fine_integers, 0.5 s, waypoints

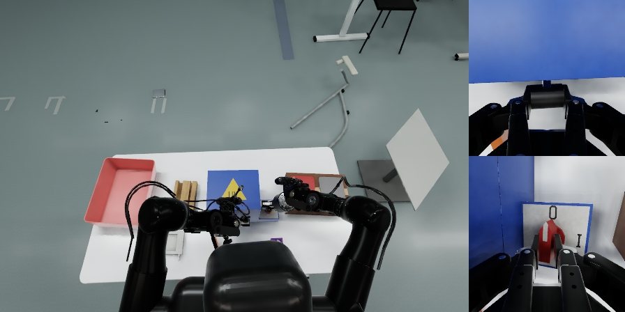R 384 -145 70, 16 30 -94, 1 -95 -31, 19. L 317 7 97, 25 -11 -96, -5 -99 10, 37. Camera 32 2 1157, 49 -1 -87, -3 -100 -1
38425,-14504,7005,-28219,203,-2331,1945,31661,653,9748,30136,-580,3931,3700

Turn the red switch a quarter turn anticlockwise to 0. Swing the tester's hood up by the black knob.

38619,-14384,7107,-28182,204,-2509,3173,31652,639,9745,30144,-581,3913,3248
